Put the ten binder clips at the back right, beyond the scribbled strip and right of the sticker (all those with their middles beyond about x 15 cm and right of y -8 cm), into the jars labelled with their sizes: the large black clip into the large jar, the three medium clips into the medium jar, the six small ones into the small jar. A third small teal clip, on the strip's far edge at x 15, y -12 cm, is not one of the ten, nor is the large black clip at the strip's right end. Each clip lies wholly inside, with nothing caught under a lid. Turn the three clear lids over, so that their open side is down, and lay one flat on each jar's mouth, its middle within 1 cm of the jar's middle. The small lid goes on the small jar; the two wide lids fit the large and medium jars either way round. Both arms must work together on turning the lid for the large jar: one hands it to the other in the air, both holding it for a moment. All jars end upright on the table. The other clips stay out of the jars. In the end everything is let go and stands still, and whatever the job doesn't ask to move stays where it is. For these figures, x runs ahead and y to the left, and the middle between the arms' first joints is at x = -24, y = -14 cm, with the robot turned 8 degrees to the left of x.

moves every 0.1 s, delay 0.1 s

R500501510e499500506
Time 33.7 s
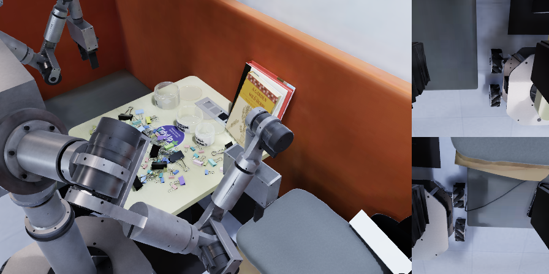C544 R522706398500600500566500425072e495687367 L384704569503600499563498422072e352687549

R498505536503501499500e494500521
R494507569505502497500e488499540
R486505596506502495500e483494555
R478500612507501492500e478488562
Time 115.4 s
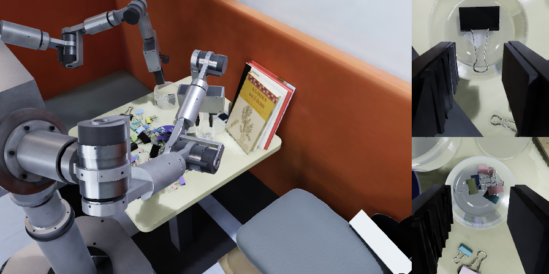C544 R495718494506597522598498483038e479671413 L454713552514599501509500400031e378666553

R494514471495516505500e505511487
R493517465493518505500e505513485
R492518462492519505500e505513484
R491516463492518504500e505512484
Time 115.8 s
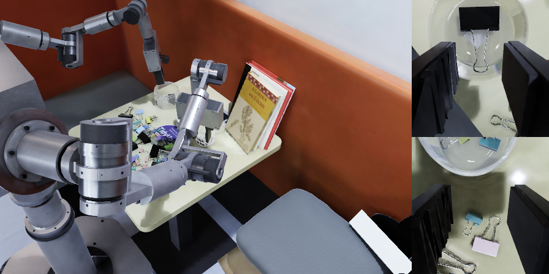C544 R493723483503599513593502462038e480675408 L454713552514599501509500400031e378666553

R491514466492515503500e505510485
R494511472494512502500e504508488
R497506483496507501500e502505492
R499502494e500502498
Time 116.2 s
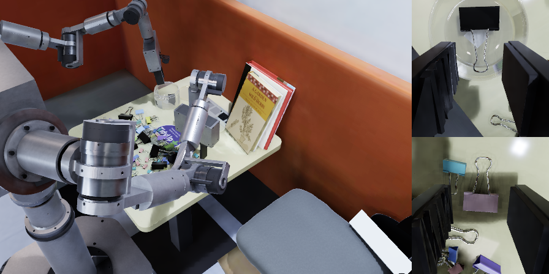C544 R489729468500600501580501440038e482679402 L454713552514599501509500400031e378666553

hold
hold
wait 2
R498505498500496500510
R495510497501491500510
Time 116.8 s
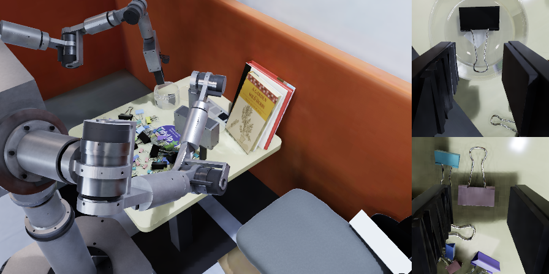C544 R489730467500600500580500440042e482680401 L454713552514599501509500400031e378666553

R495512496500490500500
R495512495500491500500
R497512497500495500500
R499514498
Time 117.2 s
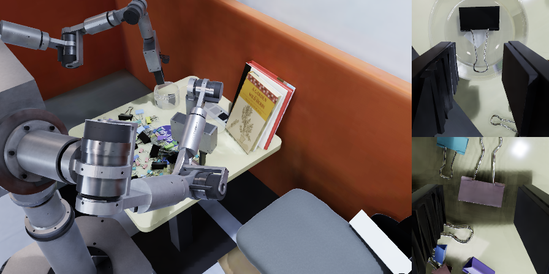C544 R487735465500600501587501450048e482682399 L454713552514599501509500400031e378666553

R500510499
R500505499
R500502500500500500476
R500500500500500500476
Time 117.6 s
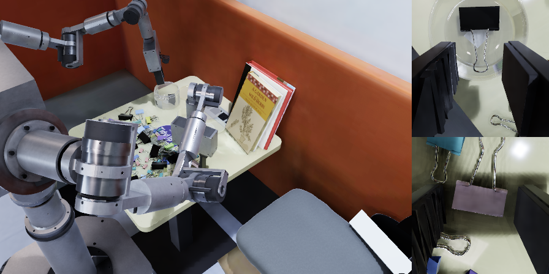C544 R487738465500600501587501451041e482683398 L454713552514599501509500400031e378666553

R500500500500500500492
R500500500500500500492
R499500500500500500492
R500482500
R500464500
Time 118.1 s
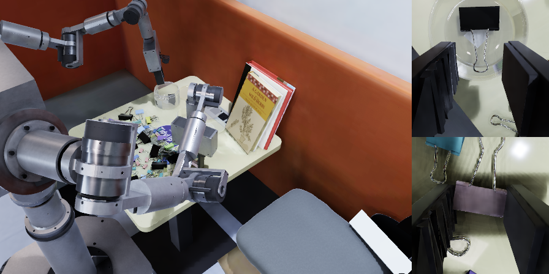C544 R487737465500600500587500451033e482682398 L454713552514599501509500400031e378666553

R501459502
R501459502
R500476502
R500494502
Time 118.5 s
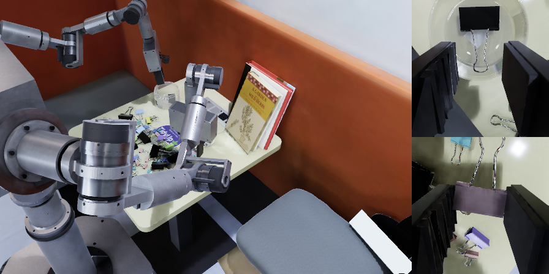C544 R487721465500600500588500452033e484678402 L454713552514599501509500400031e378666553

hold
hold
R500501505501500500490e499500501
R498502521505500499490e496499504
R496503539510500498490e492497508
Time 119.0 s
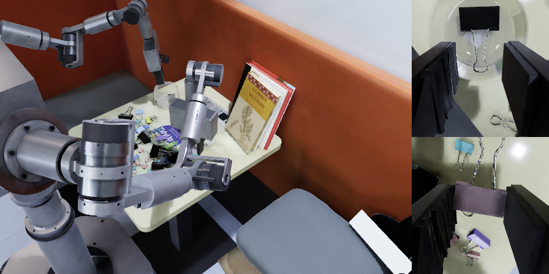C544 R487721468500600503587501451033e484678403 L454713552514599501509500400031e378666553

R494503552514500498490e489497510
R492501560516500498490e486496512
R490499561516500497490e485494514
R488496560516500497490e486494513
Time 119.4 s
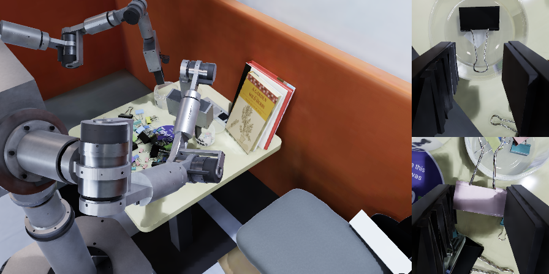C544 R485722488504598521587507452033e480676407 L454713552514599501509500400031e378666553

R488494552514500498490e487494511
R490494539511499498490e490496508
R493496522506499499490e494498505
R497499507e498499502
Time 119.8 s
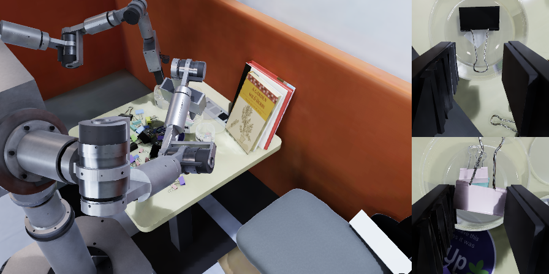C544 R480720511507590542588514455033e474674412 L454713552514599501509500400031e378666553

hold
hold
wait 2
R500503502
R500506505
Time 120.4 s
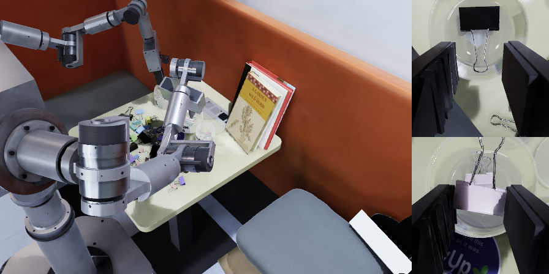C544 R480720512507590543588515455033e474674412 L454713552514599501509500400031e378666553

R500509506
R501511506
R501512505
R501512505
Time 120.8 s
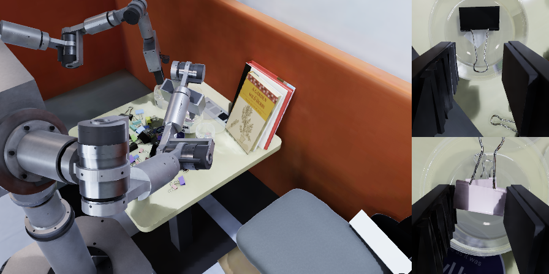C544 R480724515507590543588515454033e473673413 L454713552514599501509500400031e378666553

R501513505
R500511505
R500506502500500500514
R500501500500500500505
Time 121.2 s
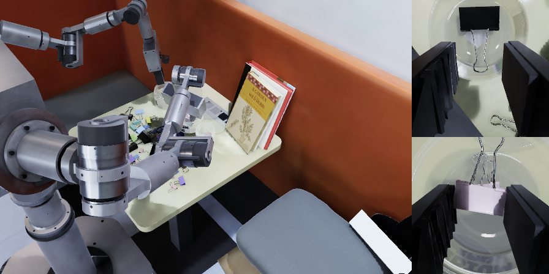C544 R481729517507590543588515454033e473672414 L454713552514599501509500400031e378666553

R500500500500500500495
hold
hold
hold
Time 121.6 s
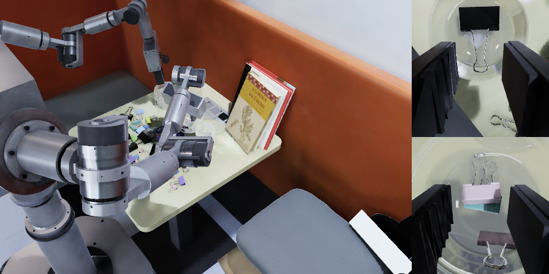C544 R481729517507590543588515454038e473672414 L454713552514599501509500400031e378666553

hold
R499482491
R497464482
R498470491501500500495
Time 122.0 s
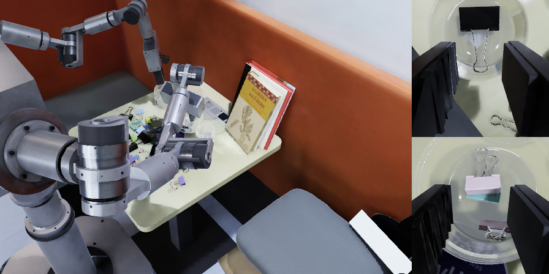C544 R479724514507590543588515455038e473673414 L454713552514599501509500400031e378666553

R500480500501500500495e508495502
R500491501e507496501
R501497501
hold
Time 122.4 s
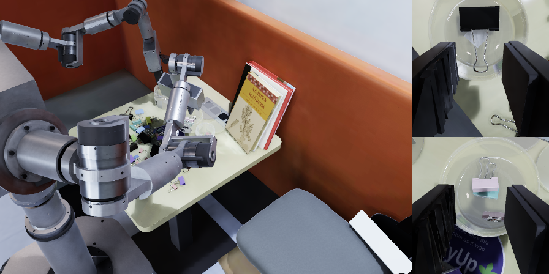C544 R479716513507590544588515455034e475672413 L454713552514599501509500400031e378666553

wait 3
R503503493498502500500e500501499
R511510473491507503500e500502498
R517516451483512506500e501501497
R518516437478515507500e502501497
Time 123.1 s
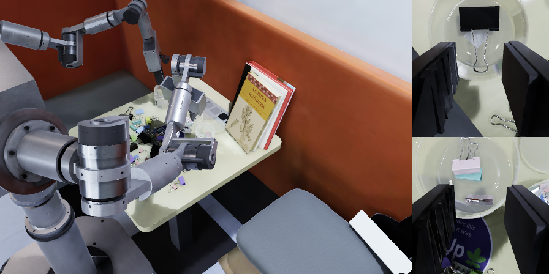C544 R482720504507594533584512447034e475673413 L454713552514599501509500400031e378666553

R514512434478515507500e502502497
R508507443482513507500e501502496
R503503464488508505500e501501498
R501500488496503502500e500500500
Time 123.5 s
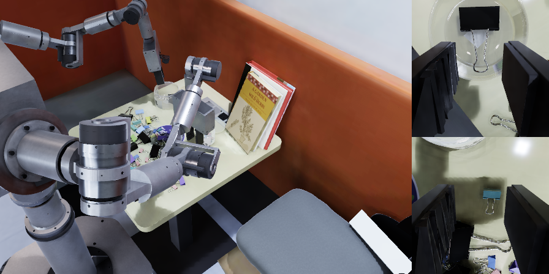C544 R487724478501600502571501429034e476673412 L454713552514599501509500400031e378666553

hold
hold
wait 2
R500506500
R500512500
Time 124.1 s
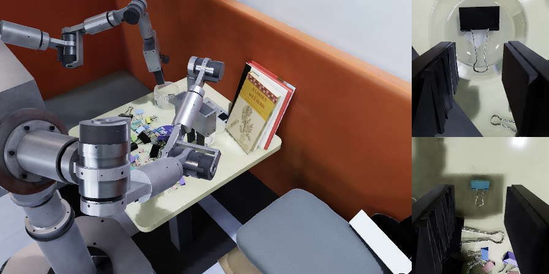C544 R488724477500600500569501428034e476673411 L454713552514599501509500400031e378666553

R500514500500501500500
R500514500
R499514499499501500500
R499514499
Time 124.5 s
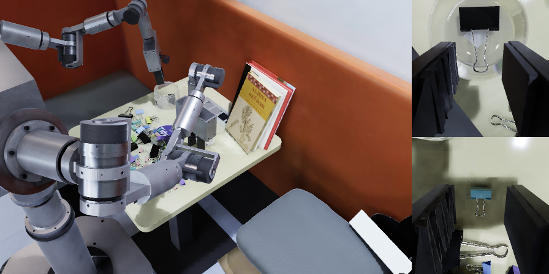C544 R488729477500600501569501427034e476675410 L454713552514599501510500400031e378666553

R500514500500502500500
R500510499e505502496
R500509499e506501497
R501512500
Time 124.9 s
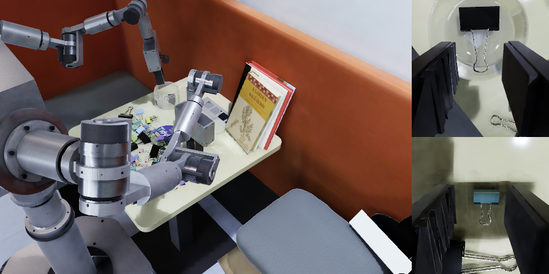C544 R487735477499600501567501426034e476676409 L454713552514599501510500400031e378666553

R500509499
R500505499
R500502500500500500477
R500500500500500500477
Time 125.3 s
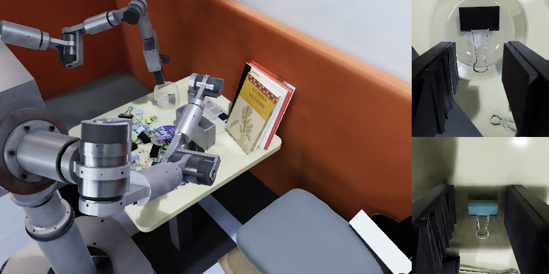C544 R488738477500600501567501426026e476676408 L454713552514599501510500400031e378666553

R500500500500500500493
R500500500500500500494
R500500500500500500494
R500482500500500500504
R500463500
R501457502
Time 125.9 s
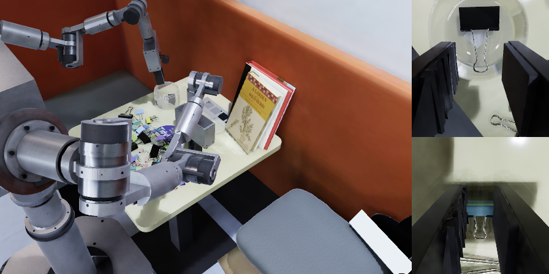C544 R487734476500600499567500426018e476676409 L454713552514599501510500400031e378666553

R501458502
R500477502
R500495502
hold
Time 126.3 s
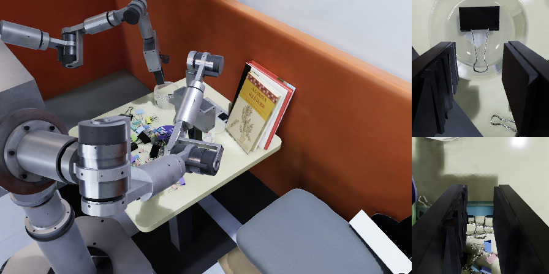C544 R488720477500600501568500426018e478672412 L454713552514599501510500400031e378666553

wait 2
R502500504501498499500e500500500
R507501515505492498500e499499501
R511501528510486497500e497499501
R514500534511483496500e497499502
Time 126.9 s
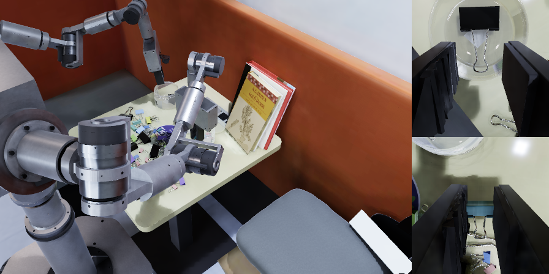C544 R489720480501600504571502430018e478672412 L454713552514599501510500400031e378666553

R515500533511482494500e497498502
R512499527509485494500e497500501
R507498517505491496500e498499501
R503499506502497499500e500499501
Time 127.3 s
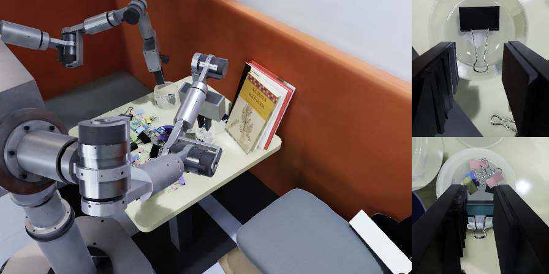C544 R496720495507597522588505452018e477671413 L454713552514599501510500400031e378666553

hold
hold
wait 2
R500504501
R499507501
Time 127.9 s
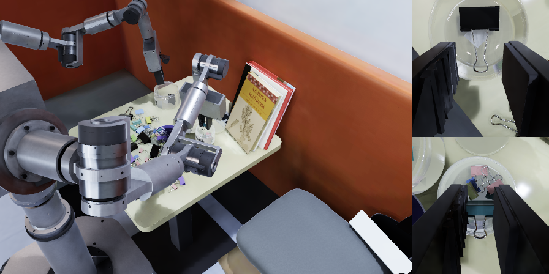C544 R496720496507597523588505453018e477671413 L454713552514599501510500400031e378666553

R500510502
R501513503
R500512502
R500512502
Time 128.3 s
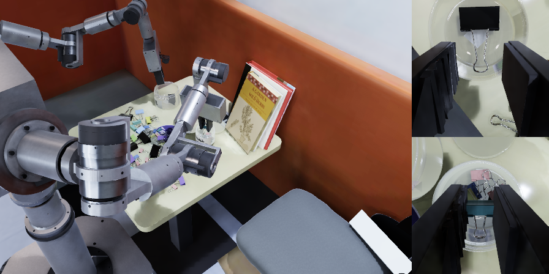C544 R497724497507597524588505453018e476671413 L454713552514599501510500400031e378666553

R501513503
R500512502
R500506501500500499514
R500501500500500499505e505500499
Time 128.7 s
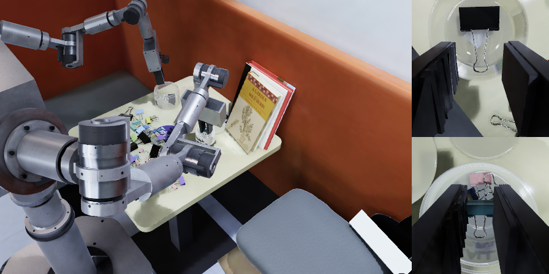C544 R497729498507597524588505453022e476672413 L454713552514599501510500400031e378666553

R500500500500500500494e506499499
hold
hold
hold
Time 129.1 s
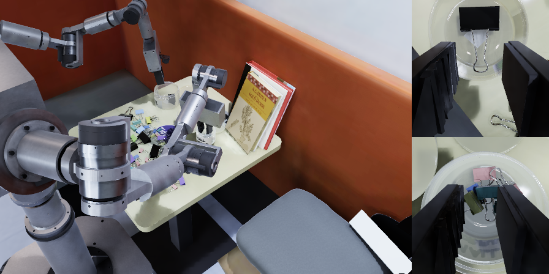C544 R496730498507597524589505454022e477672412 L454713552514599501510500400031e378666553

hold
R498482495
R497463491
R499468496501500500493
R500480500500500500493
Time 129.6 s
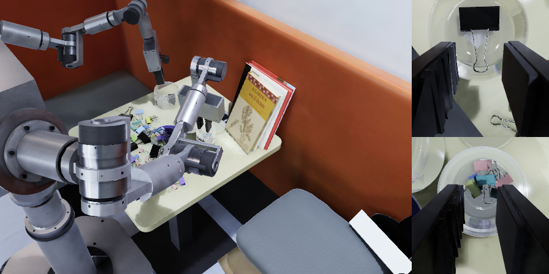C544 R495721496507597523589504454020e478671413 L454713552514599501510500400031e378666553

R500490502
R501498501
hold
hold
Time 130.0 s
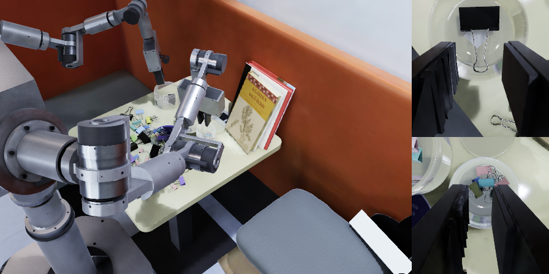C544 R495717496507597524589504455016e478670414 L454713552514599501510500400031e378666553

hold
R505501504501505501500e500499501
R517505513505515503500e500496503
R528510520508525505500e500494504
R530512521508529507500e500491506
R526512518507526507500e501491506
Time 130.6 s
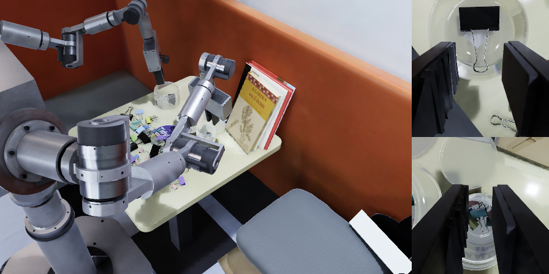C544 R503720501509595528576512436016e478669415 L454713552514599501510500400031e378666553

R515509511504516505500e501494504
R504504504502506502500e500498501
hold
hold
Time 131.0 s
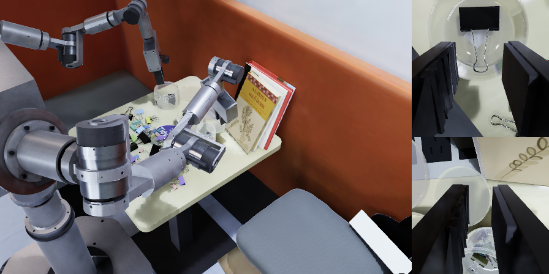C544 R511723506511594533556522420016e479666416 L454713552514599501510500400031e378666553

hold
hold
R502512501e500500500
R503534502e500501499
R501538501e499501499
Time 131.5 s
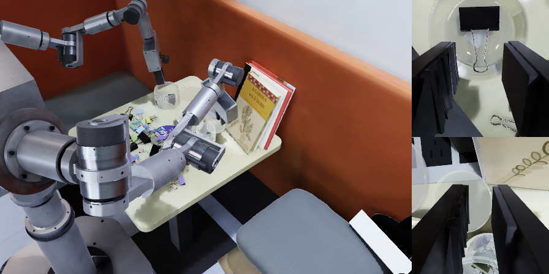C544 R512727507511593534555522420016e479666416 L454713552514599501510500400031e378666553

R500520499e500500500
R500504499
hold
hold
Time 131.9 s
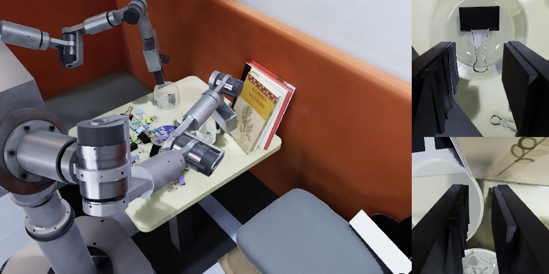C544 R511735507511594533555522419016e478667416 L454713552514599501510500400031e378666553

hold
R500501500
R500502500
R500502500
R500503500
R500503500
R500502500
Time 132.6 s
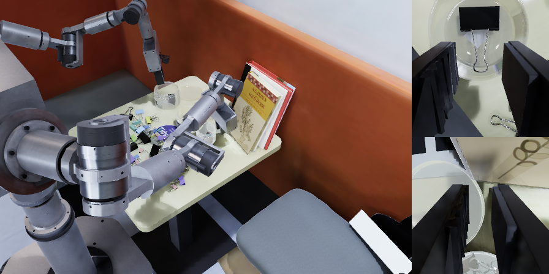C544 R511736507511594533555522420016e478667416 L454713552514599501510500400031e378666553

R500502500
R499503500
R500503500
R500502500
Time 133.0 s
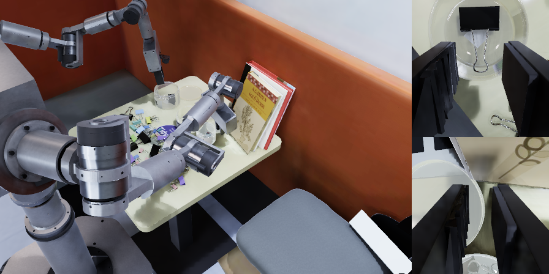C544 R511736507511594533555522420016e478667416 L454713552514599501510500400031e378666553

R500501500
R500502500
R500503500
R500500500
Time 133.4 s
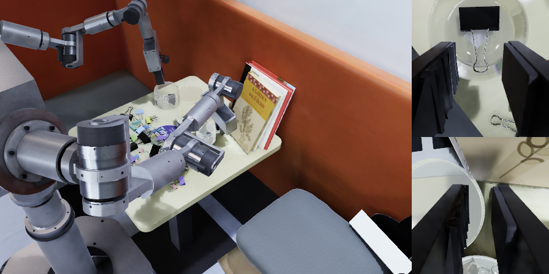C544 R511737507511594533555522420016e478667416 L454713552514599501510500400031e378666553

R500500500
hold
R500500499
R500499499
hold
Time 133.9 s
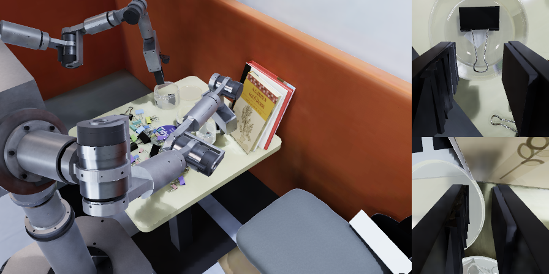C544 R511737507511594533555522420016e479667416 L454713552514599501510500400031e378666553

hold
hold
R500500500500500500484
R500500500500500500484
hold
